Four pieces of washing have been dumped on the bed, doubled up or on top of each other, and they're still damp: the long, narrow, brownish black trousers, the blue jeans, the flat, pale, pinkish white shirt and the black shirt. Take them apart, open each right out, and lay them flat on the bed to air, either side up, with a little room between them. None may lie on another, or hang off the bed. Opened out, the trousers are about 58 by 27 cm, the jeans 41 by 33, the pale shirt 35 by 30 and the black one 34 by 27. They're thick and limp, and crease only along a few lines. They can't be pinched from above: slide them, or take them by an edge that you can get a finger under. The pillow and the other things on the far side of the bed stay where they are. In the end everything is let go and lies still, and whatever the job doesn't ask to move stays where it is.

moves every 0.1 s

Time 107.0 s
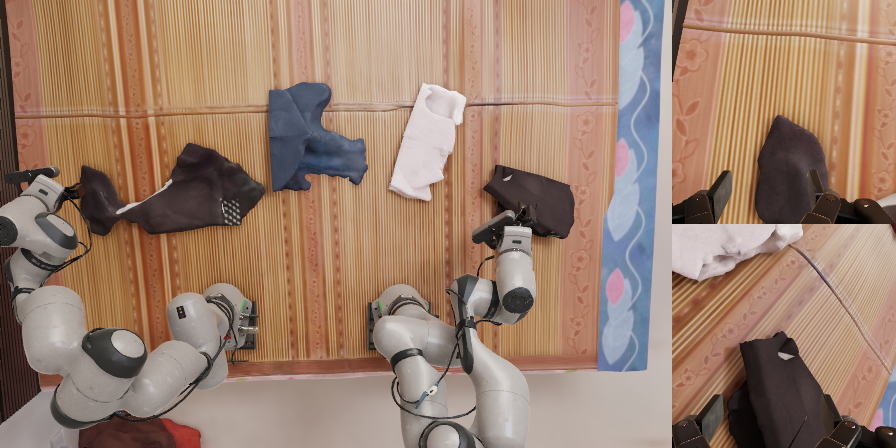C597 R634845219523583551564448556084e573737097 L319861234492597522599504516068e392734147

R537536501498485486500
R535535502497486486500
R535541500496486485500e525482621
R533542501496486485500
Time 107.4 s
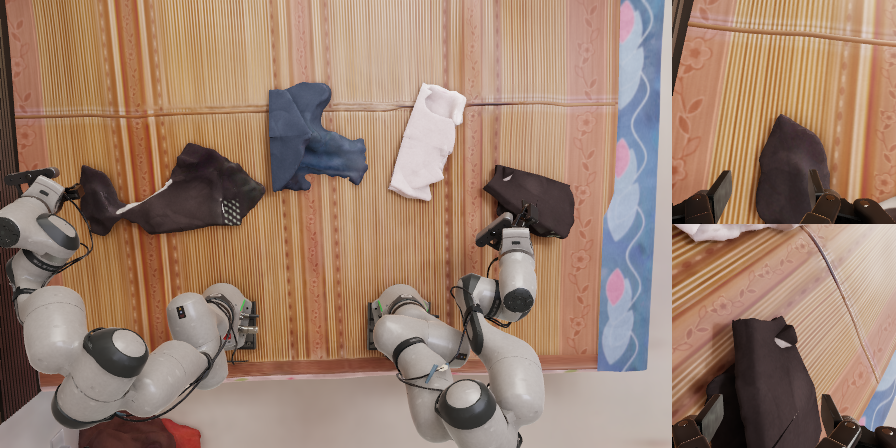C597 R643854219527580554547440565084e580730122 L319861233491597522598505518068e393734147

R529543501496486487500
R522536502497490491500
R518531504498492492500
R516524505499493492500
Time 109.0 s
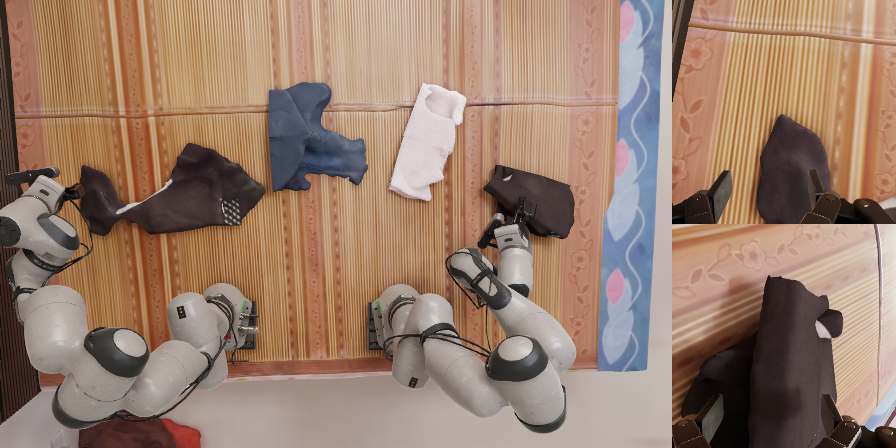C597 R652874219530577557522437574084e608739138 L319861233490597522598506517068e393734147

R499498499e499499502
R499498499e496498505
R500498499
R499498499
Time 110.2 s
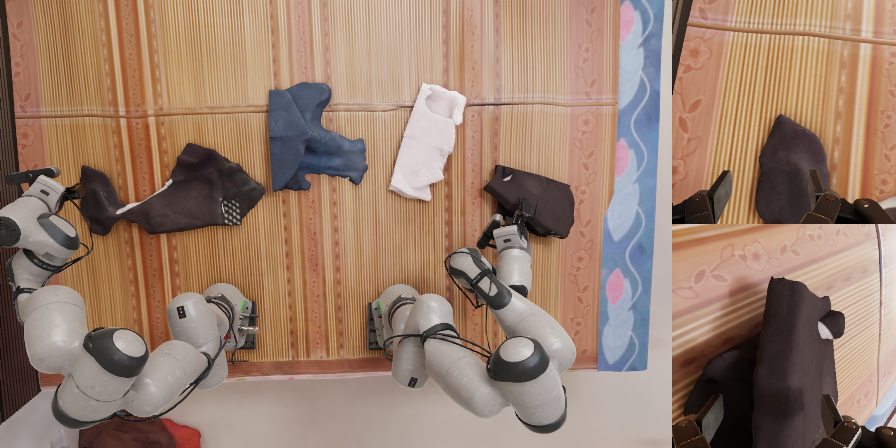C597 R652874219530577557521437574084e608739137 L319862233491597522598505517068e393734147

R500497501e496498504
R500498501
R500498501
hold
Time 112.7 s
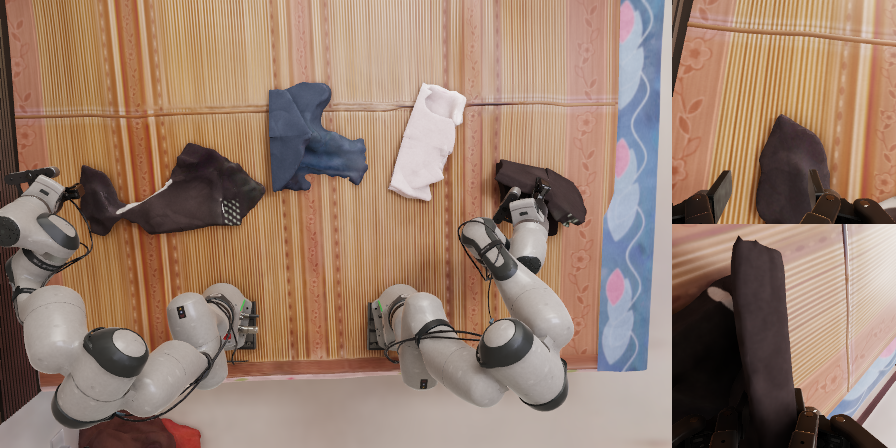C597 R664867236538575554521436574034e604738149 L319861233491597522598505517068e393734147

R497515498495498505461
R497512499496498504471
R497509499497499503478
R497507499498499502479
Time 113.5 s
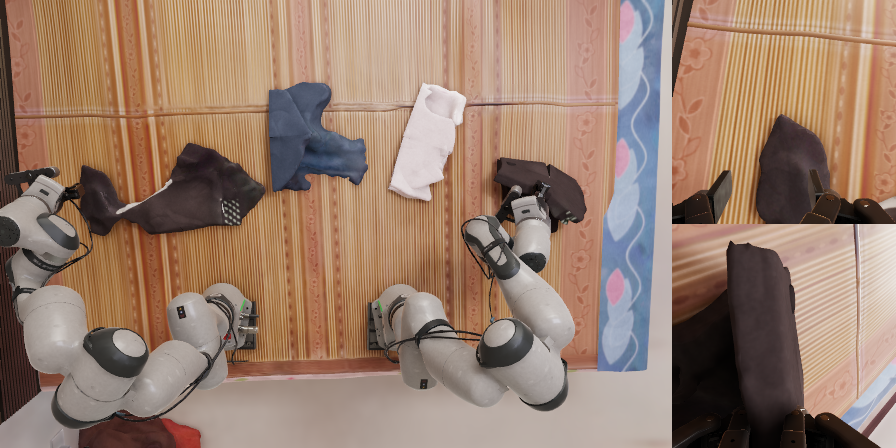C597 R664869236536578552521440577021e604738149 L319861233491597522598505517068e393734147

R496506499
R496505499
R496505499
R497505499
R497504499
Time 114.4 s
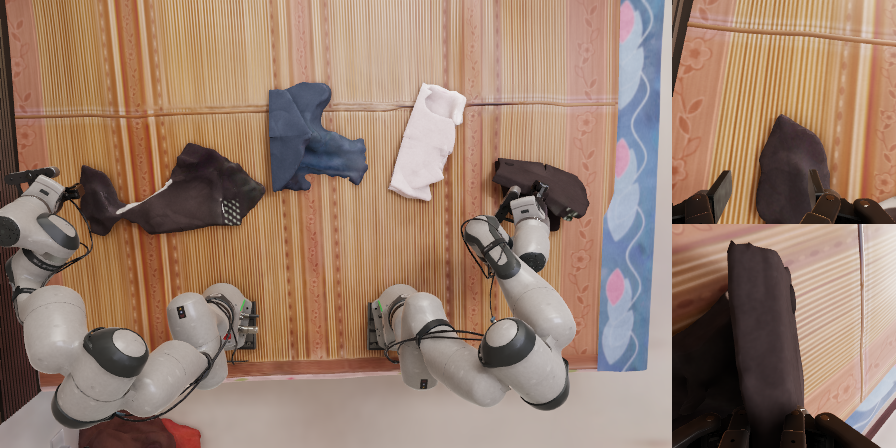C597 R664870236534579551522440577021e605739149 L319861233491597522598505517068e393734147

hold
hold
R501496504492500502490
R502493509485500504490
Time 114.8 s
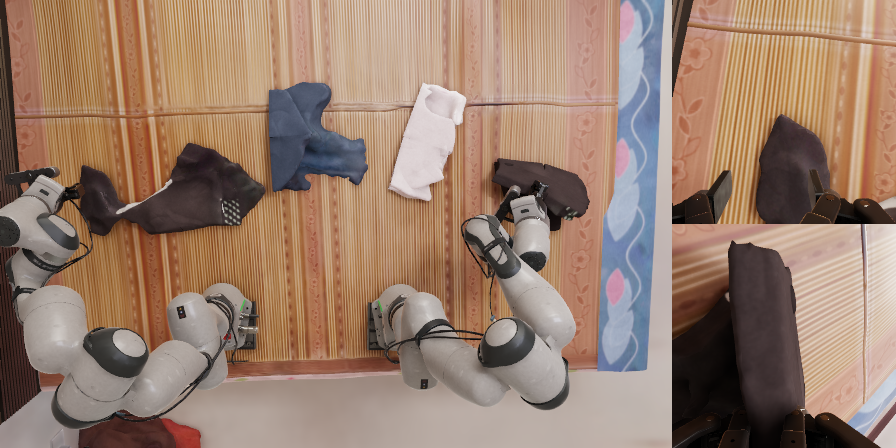C597 R664871236534580549522443579021e603738150 L319861233491597522598505517068e393734147

R503492510482500504490
R501488511484500504490
R499488510489500503490
R499490511490500503490
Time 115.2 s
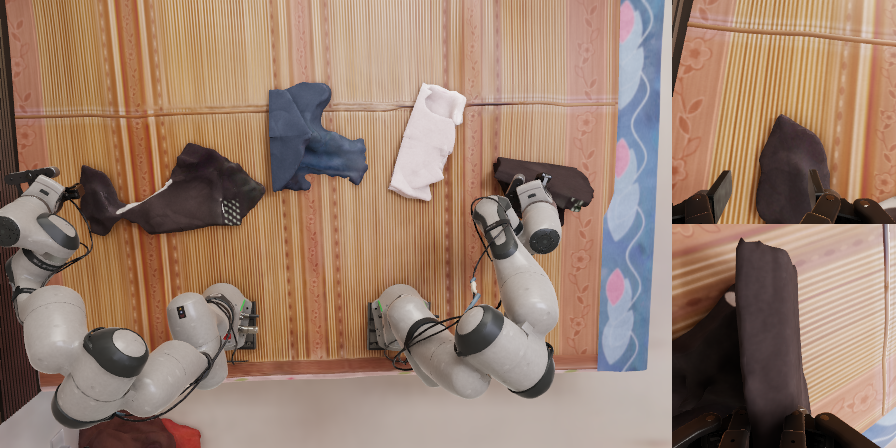C597 R664870238530588536524457587021e591735158 L319861233491597522598505517068e393734147

R502489511490500503490
R504488514485501504490
R505487517480501505490
R507488520477502505490
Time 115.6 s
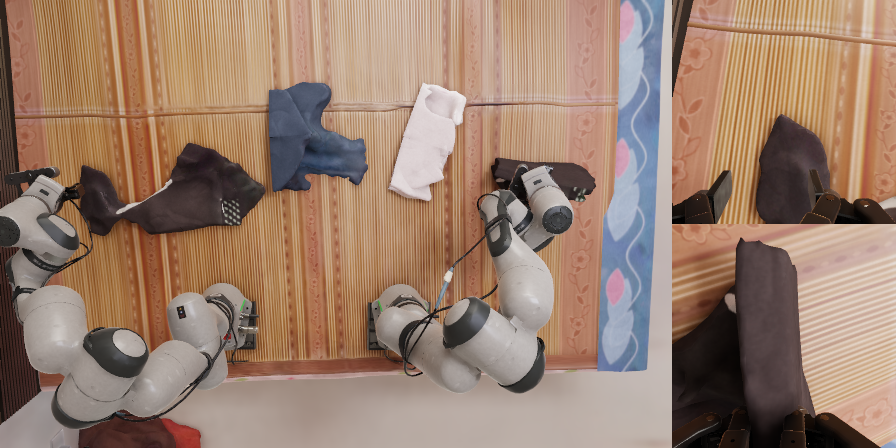C597 R663869240524595521524474593021e586734162 L319861233491597522598505517068e393734147

R510488523476503504490
R515490527476503503490
R519492529476503502490
R521495530476502502490e519530549
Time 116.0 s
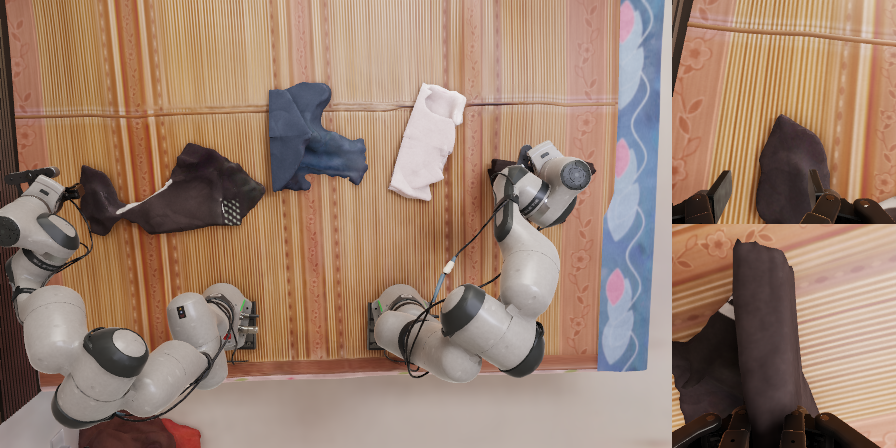C597 R662867243516599495525500597021e586738169 L319861233491597522598505517068e393734147

R522498530475502502490e521537553
R522502530475502501490
R523505530475503501490
R523510529476502500490
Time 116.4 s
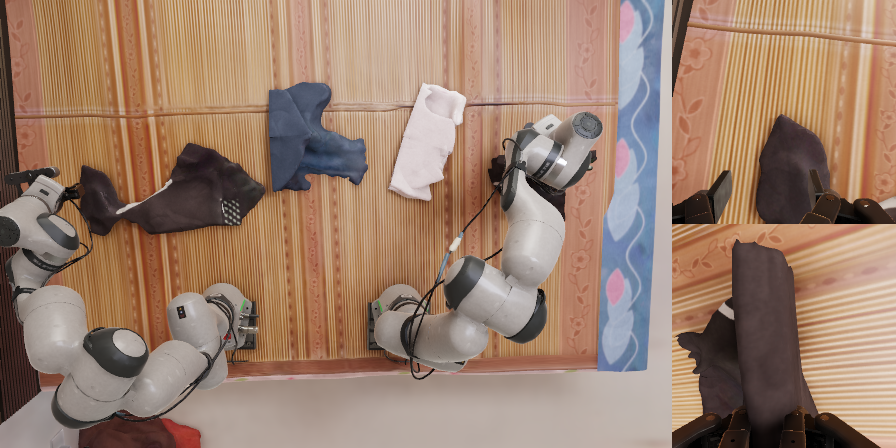C597 R663867248510595470523527594021e590748183 L319861233491597522598505517068e393734147

R523514528477501499490
R522519528478499495535
R522523527480497493535
R520527526482495489540
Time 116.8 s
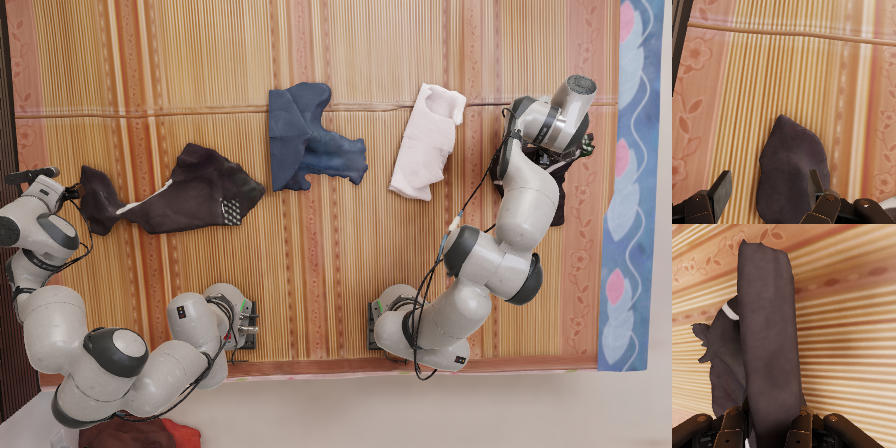C597 R663872253510585449520548585036e593763197 L319861233491597522598505517068e393734147

R520522527485494487540
R519513526489494487539
R517503525492495487529
R517497523495497488520
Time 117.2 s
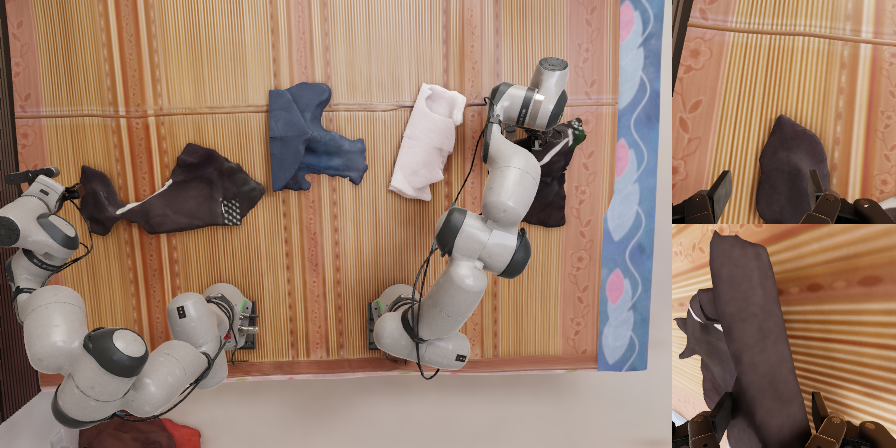C597 R663880257520576438517559579075e593777206 L319861233491597522598505517068e393734147

R517494521497498489510
R516493519498498489500
R516494518498498489500
R515494517498498490500
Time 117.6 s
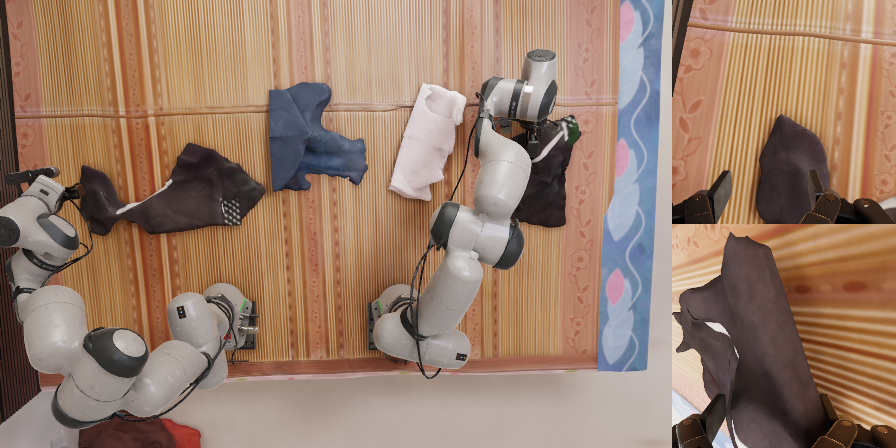C597 R663881260525572435516563576081e591784209 L319861233491597522598505517068e393734147

R514494517499498490500
R515493515500499491500
R516491513502500492500
R516490511503501493500
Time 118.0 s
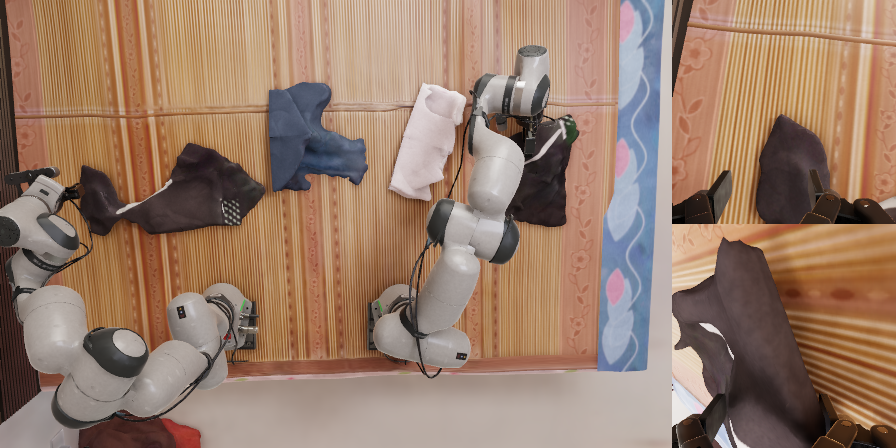C597 R662883261529569433516565574081e591788210 L319861233491597522598505517068e393734147

R516489509503501493500
R516488509503501494500
R515488508503501494500
R513491507503501495500
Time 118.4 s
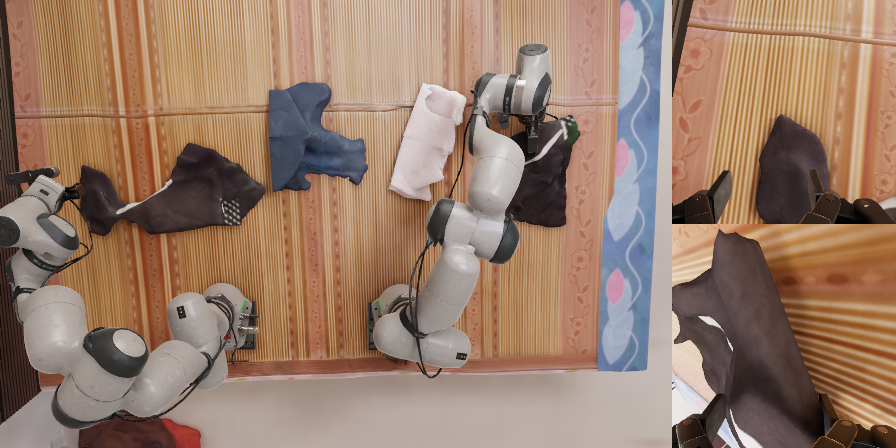C597 R665881263531569434519563575081e591788210 L319861233491597522598505517068e393734147

R509495504502501497500
R505499502
R502501501
R499502500
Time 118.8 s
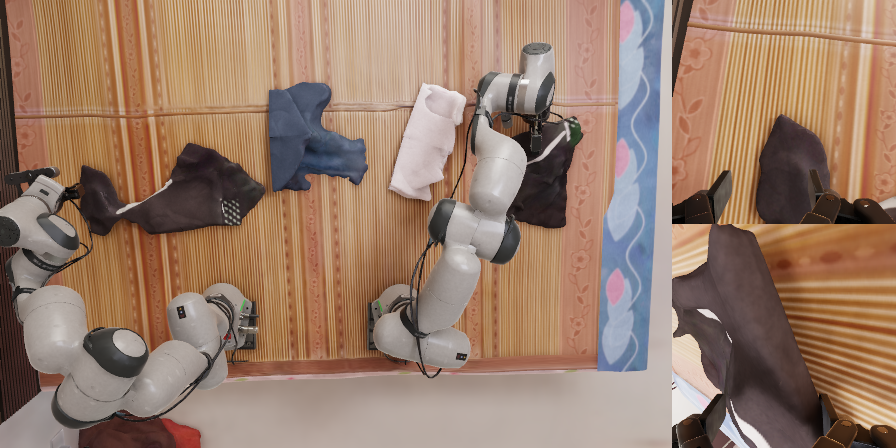C597 R667879263532569435521562576081e592789210 L319861233491597522598505517068e393734147

R498502500
R497501500
R497501500
R498500500
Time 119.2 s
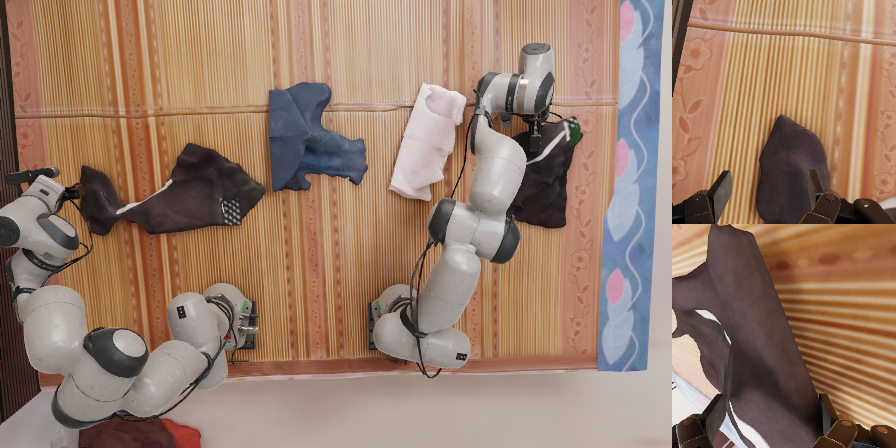C597 R667880264532569435521562576081e592789210 L319861233491597522598505517068e393734147

hold
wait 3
R499495512502500500500
R499491524504500499500
R497482528509501499500
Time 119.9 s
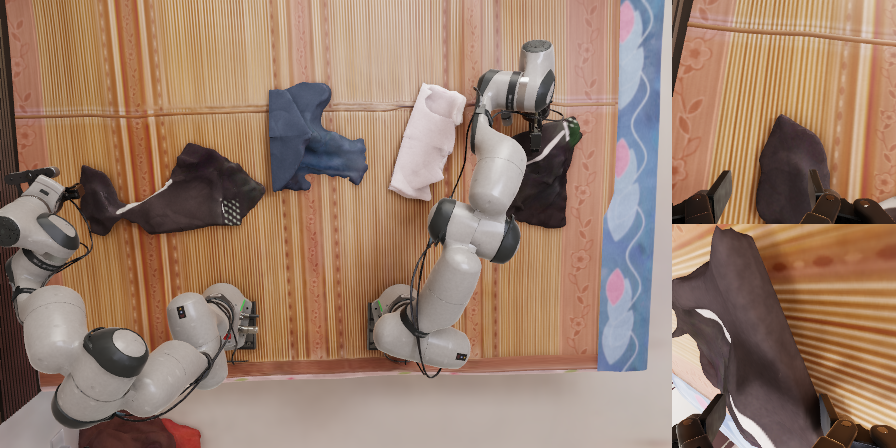C597 R666878266533570436521560577081e592789210 L319861233491597522598505517068e393734147

R496477527513501498500
R492473518518502499500
R489468510522503500500
R481468497522507503500
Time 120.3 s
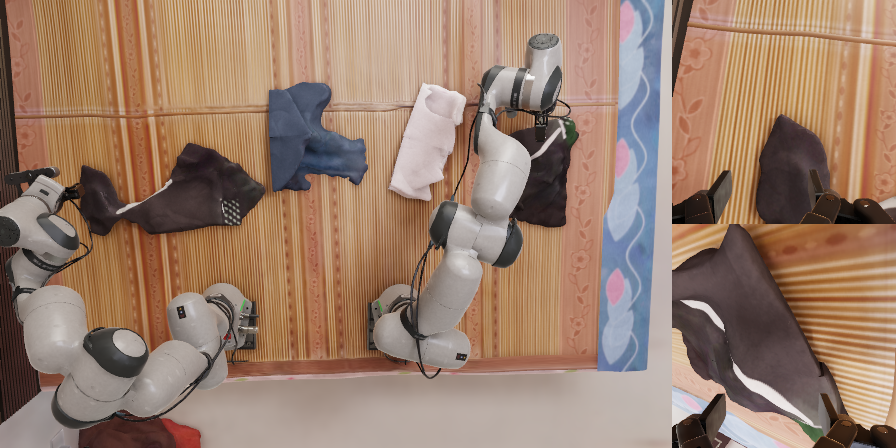C597 R668870274535577447524547585081e591782208 L319861233491597522598505517068e393734147

R472469484521510506500
R465476477516514509500
R462482474513517510500
R461489476509521512493
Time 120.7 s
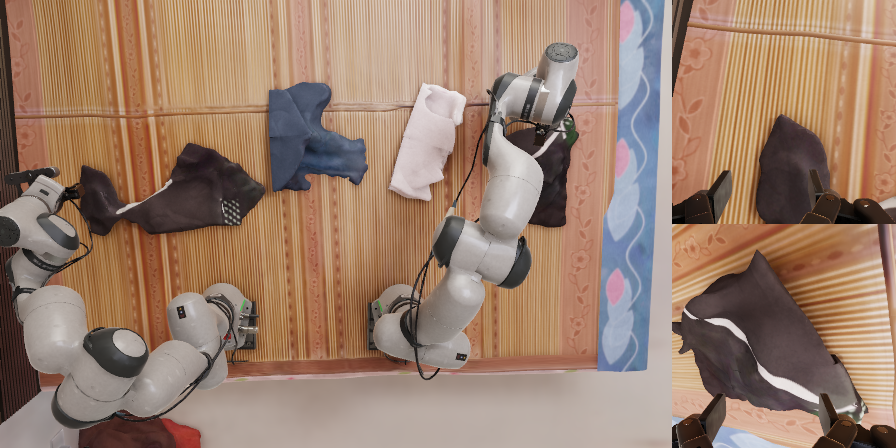C597 R661860271525585454534537587080e589767201 L319861233491597522598505517068e393734147

R462493479507523513493
R462496481504525514493
R462496484503525514500
R462497488502526514495
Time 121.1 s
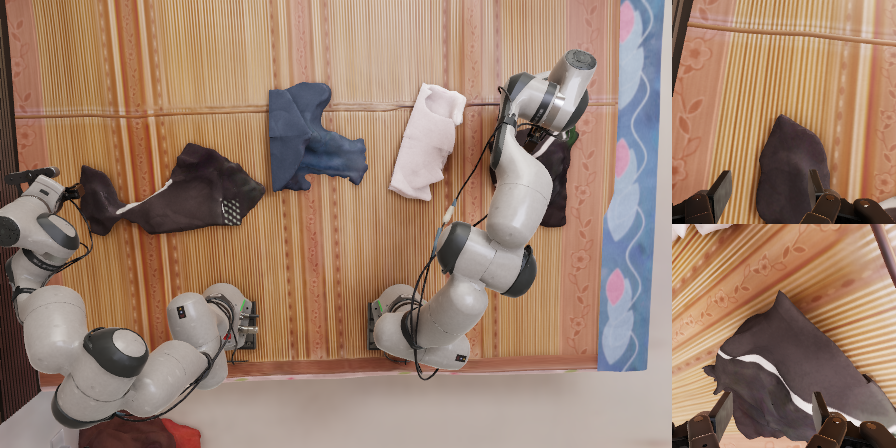C597 R652859265505588453549539578071e591763198 L319861233491597522598505517068e393734147

R462496492502526513500
R462497496502526513495
R462498498502526513500
R462500500502526513495
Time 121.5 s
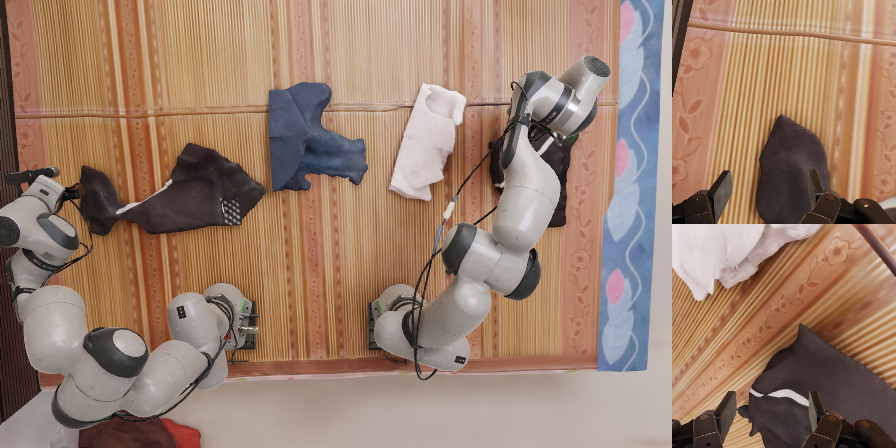C597 R641858263483588455562545564065e593763197 L319861233491597522598505517068e393734147

R463501501502526513500
R463503502502526513500
R464505502501526513500
R463509501501527514500
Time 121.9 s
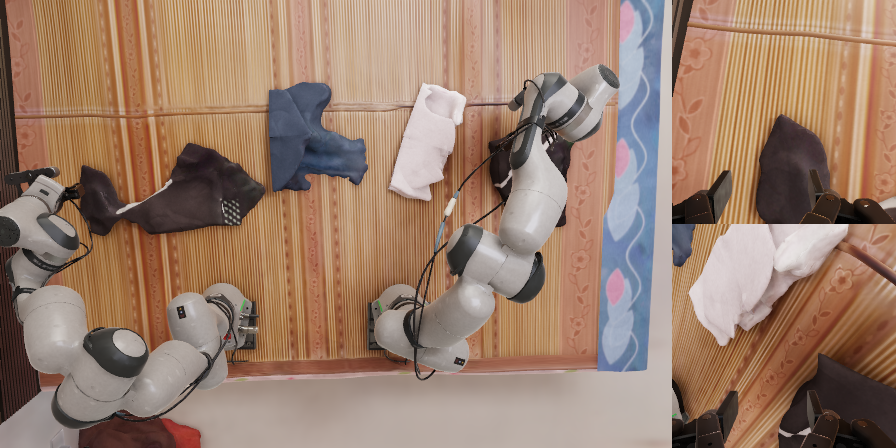C597 R632859264463585462570552548063e596763196 L319861233491597522598505517068e393734147

R463510500501527514500
R465512501501527513500
R466513501501527513500
R468515504502528512500
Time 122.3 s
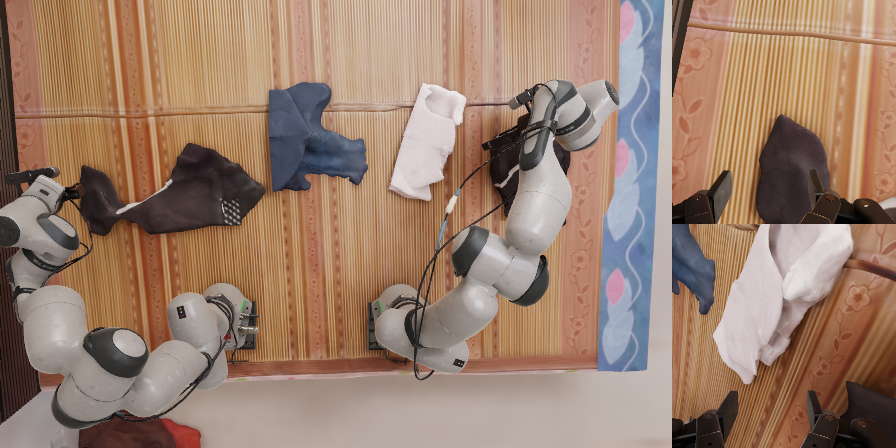C597 R623863264444578471572563530063e598763195 L319861233491597522598505517068e393734147

R469516505502529511500
R471518506502529511500
R473519505502529510500
R476520506502529510500
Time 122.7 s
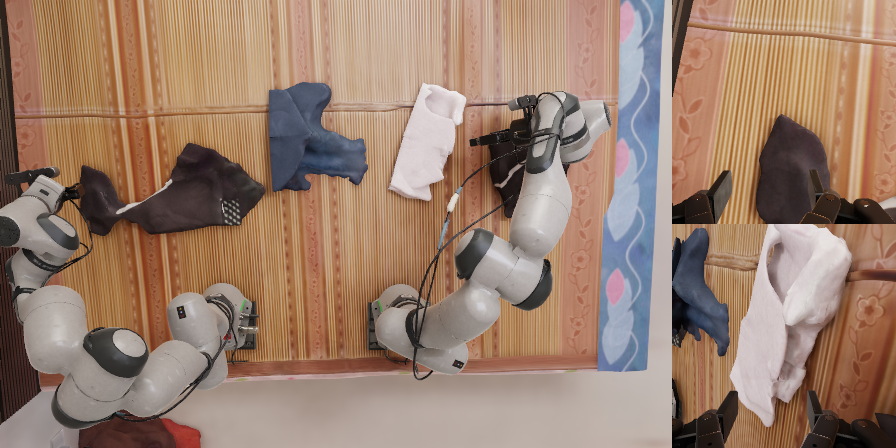C597 R614869266430570487569571513063e600762193 L319861233491597522598505517068e393734147

R478521506501530510500
R481520505501529510500
R485519504501526508500
R489516503501523506500
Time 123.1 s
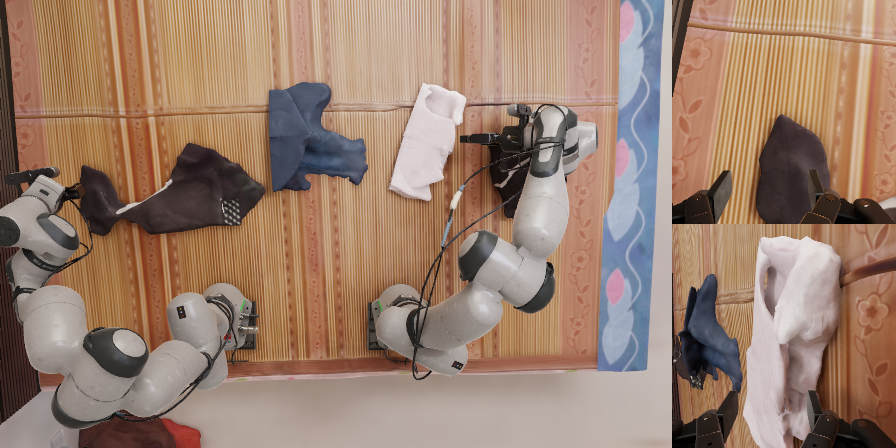C597 R608876268421562503562579498063e601762192 L319861233491597522598505517068e393734147

R494510502501517503500
R496507503501515502500
R498505503500514502500
R498506503500514502500
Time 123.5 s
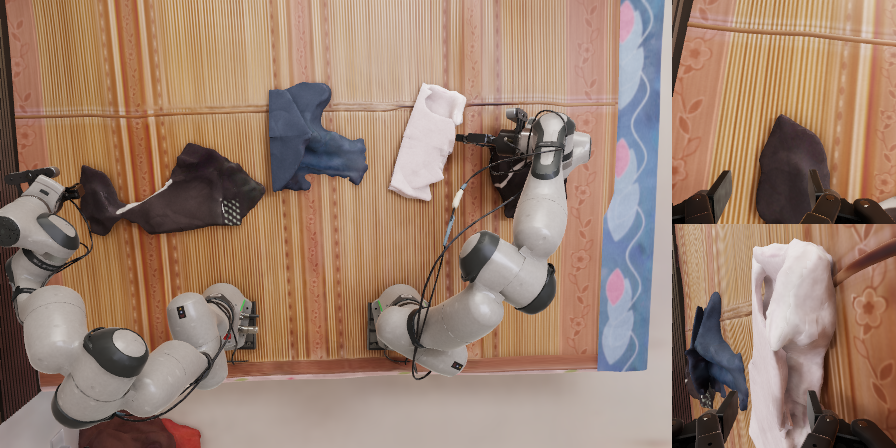C597 R606878269419558511557582492063e602762191 L319861233491597522598505517068e393734147

R499507503500514502500
R500509502501514501500
R500510502500514501500
R502508501500512500500
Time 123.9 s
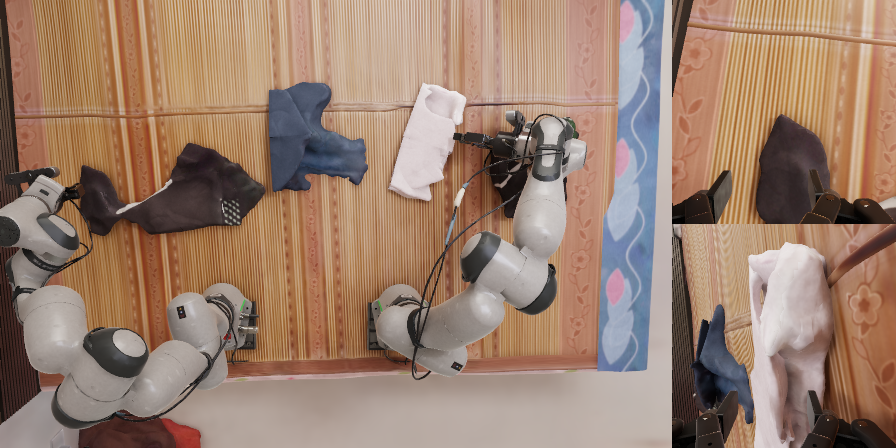C597 R604880270418555517553584487063e603762191 L319861233491597522598505517068e393734147

R503505500500510499500
R505503501501508498500
R505502501501507498500
R505502500501507498500
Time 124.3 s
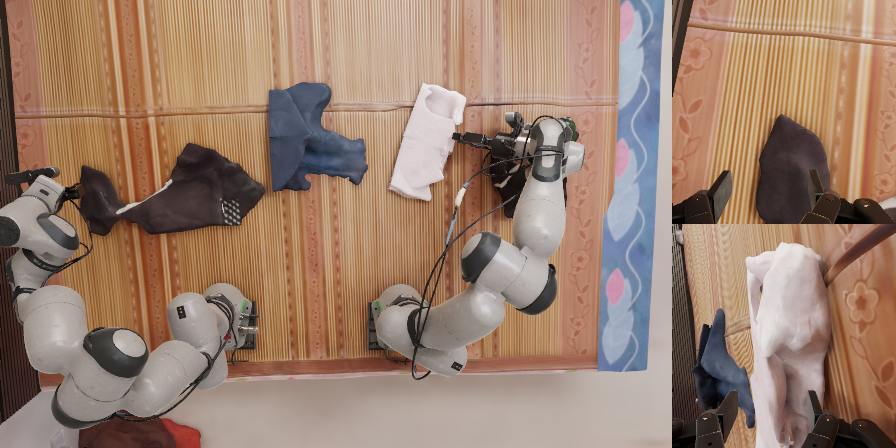C597 R604881270418554519552584486063e603761191 L319861233491597522598505517068e393734147

R505502500501507498500
R504501498500505498500
R503499497500503499500
R502499498
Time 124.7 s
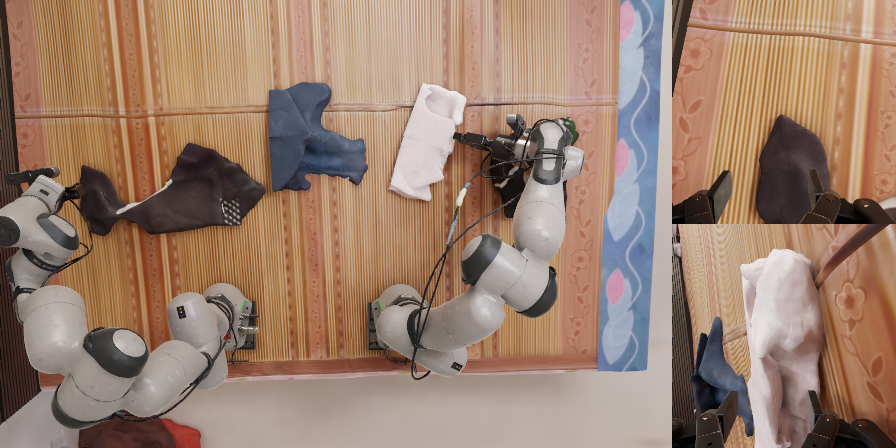C597 R605881270420555523553583483063e602760190 L319861233491597522598505517068e393734147

hold
hold
hold
hold
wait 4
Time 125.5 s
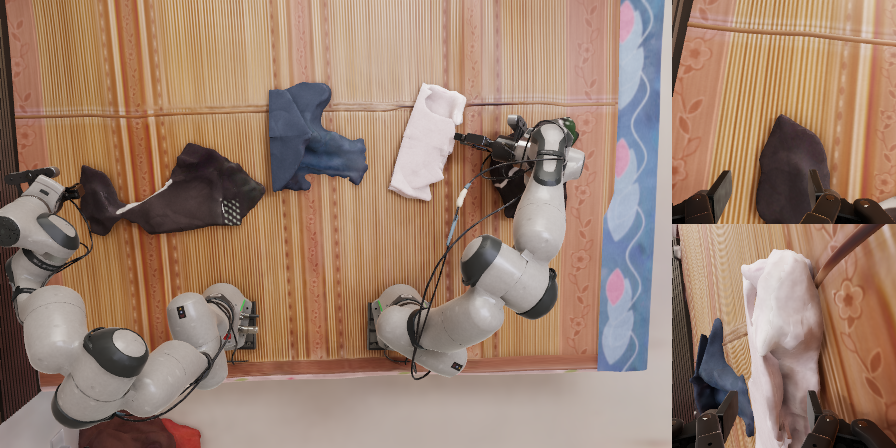C597 R605881270420555524553583483063e602759189 L319861233491597522598505517068e393734147

hold
hold
hold
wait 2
L501500501e501500500
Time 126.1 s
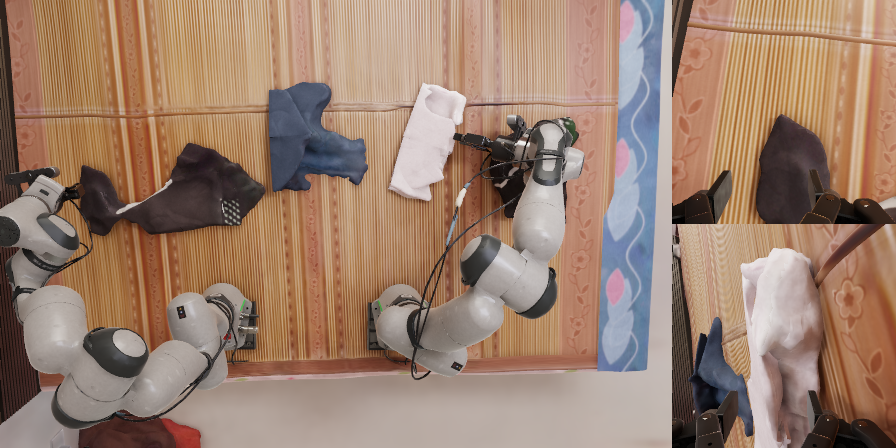C597 R605881270420556523553583483063e602759190 L319861233491597522598505517068e393734147

L506501504500501500500e501500502
L514503510499502499500e500500504
R501499502 L524505517497503498500e501501507
R500499502 L534507523496504497500e501501510
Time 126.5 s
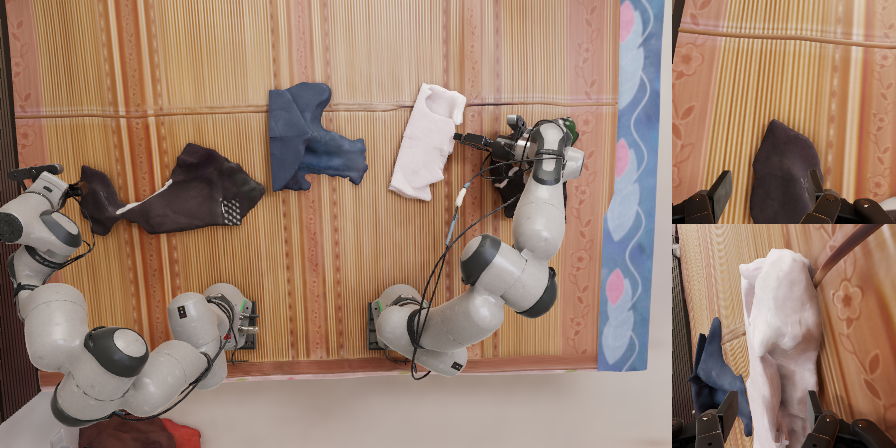C597 R605882270420556523553583483063e602760190 L323862237492597522599505514068e393734148

L543509527494504496500e501501513
L550509528492503496500e502502515
L556510530490504496500e503502517
L562510530489504497500e503503520
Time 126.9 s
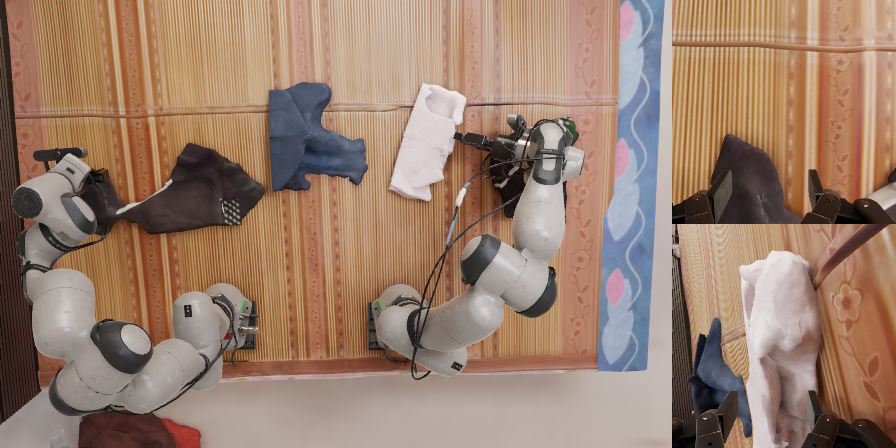C597 R605882270420556523553583484063e602760190 L339865246497599516600502508068e394734152

L567511530488504498500e504503522
L572511528487504499500e505504524
L576512525486505501500e507504526
L578512521486505503500e509505527
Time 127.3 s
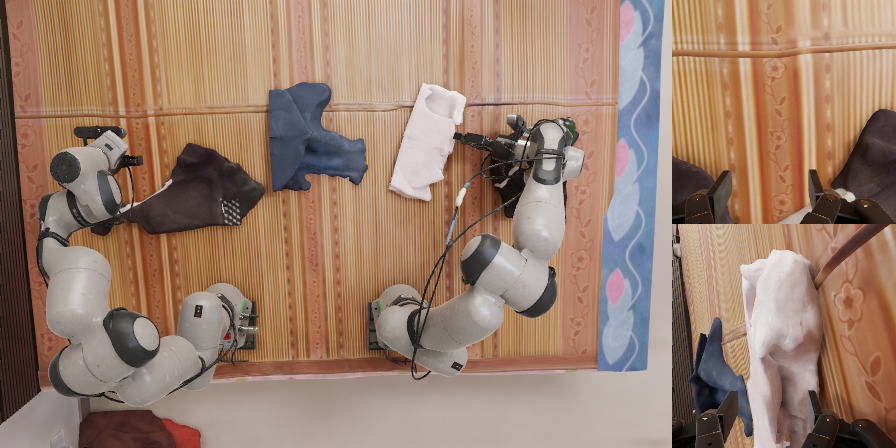C597 R605881270420555523553583484063e602760190 L363868254499600504600501500068e396735159

L580512517485505505500e512505529
L580511513485505508500e515506530
L580510509486505510500e519506530
L578508506487505513500e522506530
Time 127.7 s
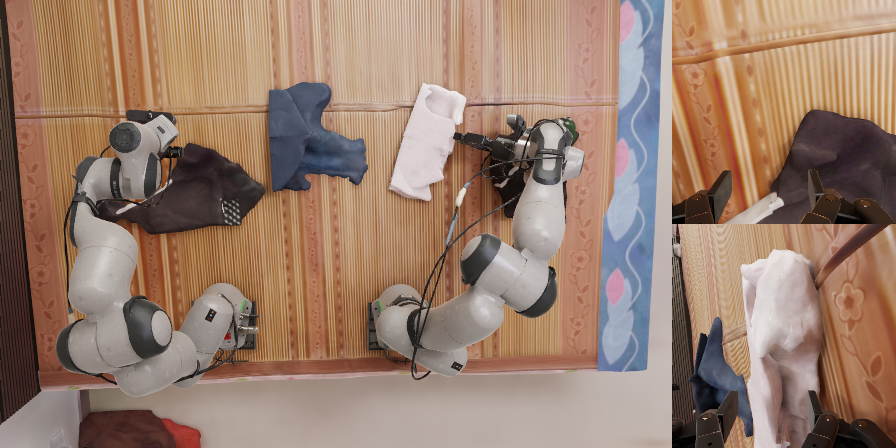C597 R605881270420555523553583484063e602760190 L389872258492599491599507492068e401737167

L576507502488506516500e526507530
L573505499490506519500e529507529
L571503498493506521500e533507527
L568501496496506522500e536507525
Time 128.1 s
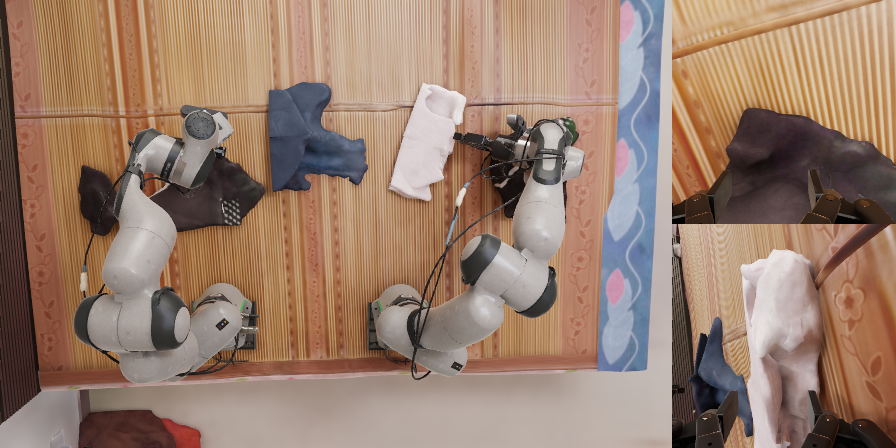C597 R605881270420555523553583484063e602760190 L414874257474595483596523482068e410738175

L565499496499506523500e539507522
L561496496503506524500e541508519
L559493496506506525500e543508515
L558491496509507525500e545508512
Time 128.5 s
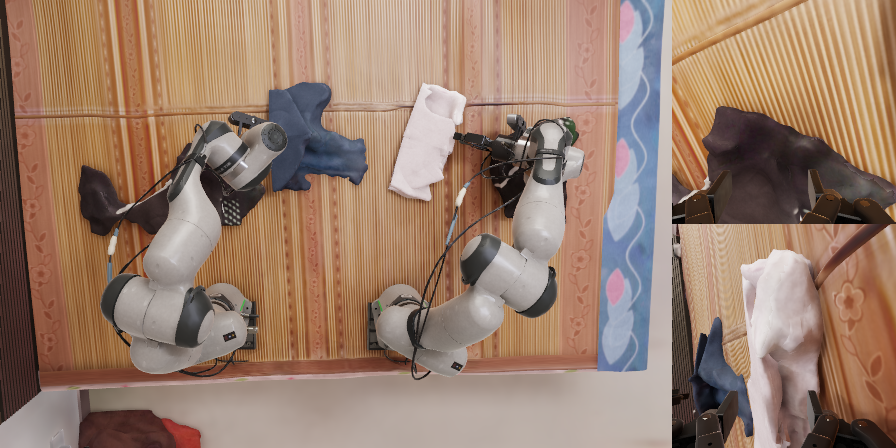C597 R605881270420555523553583484063e602760190 L435873254452587488586544475068e422740179

L557488497512507524500e546508508
L556486497515508522500e546508504
L554484498517508520500e545507501
L552482498519508519500e544507497
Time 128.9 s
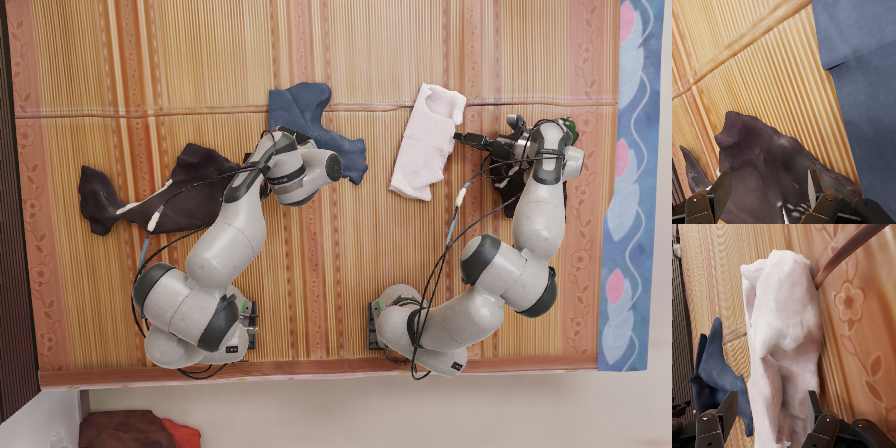C597 R605881270420555523553583483063e602760190 L453870251435575506572564475068e435741180

L551481498520507517500e542507495
L550480497521507515500e540507493
L548480497521508512500e537507491
L546480497520508510500e534506489
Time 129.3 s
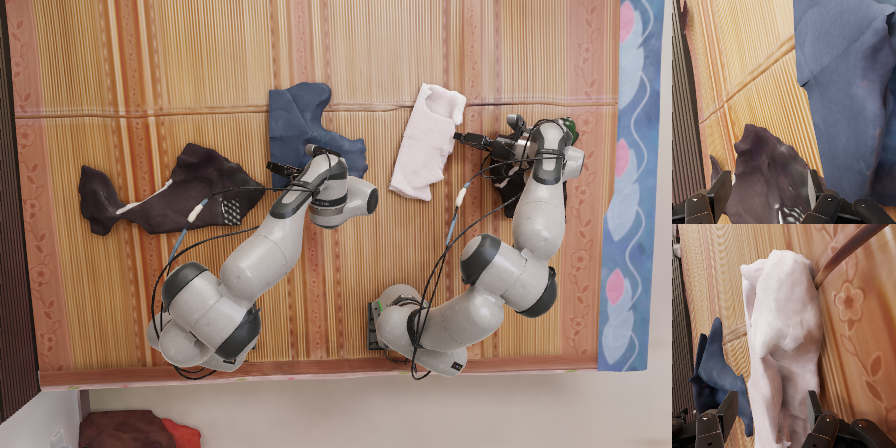C597 R605881270420555523553583483063e602760190 L469865248427563526561578483068e446743177

L542481496519507508500e530505488
L537481496518506506500e527505488
L532483497516505505500e523505489
L526485498514504504500e519504491
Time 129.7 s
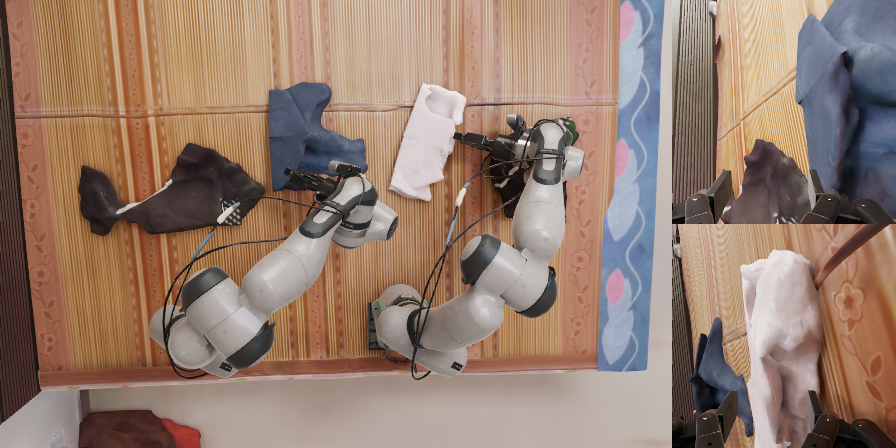C597 R605881270420555523553583483063e602760190 L481861246426554541555583491068e454744174

L520488499512503503500e515504493
L513491501509501502500e511503496
L507494502506500502500e507503498
L502495503504499501500
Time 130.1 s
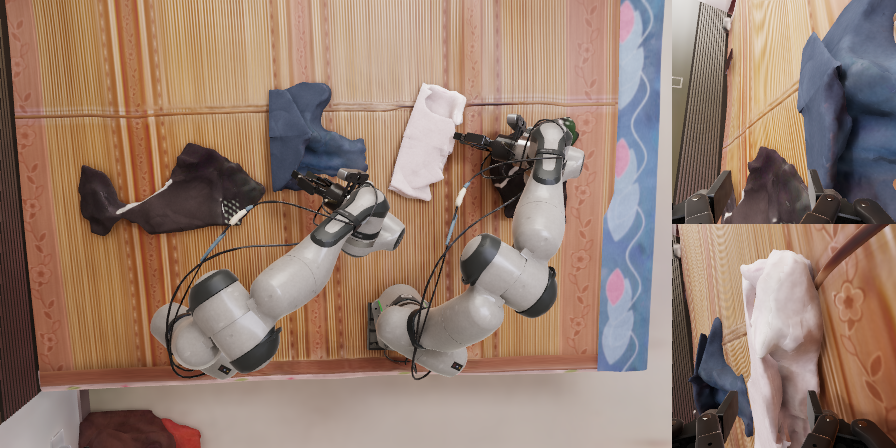C597 R605881270420555523553583483063e602760190 L485859245427550547554584495068e456744172

L500496504503499501500
L500496503
L501496503
L502497502
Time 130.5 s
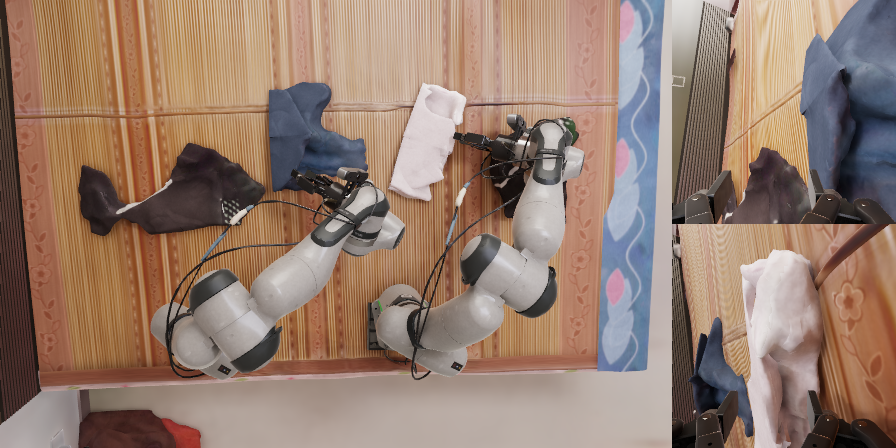C597 R605881270420555523553583483063e602760190 L485858246426549547554584497068e457745172

L502498501
hold
hold
hold
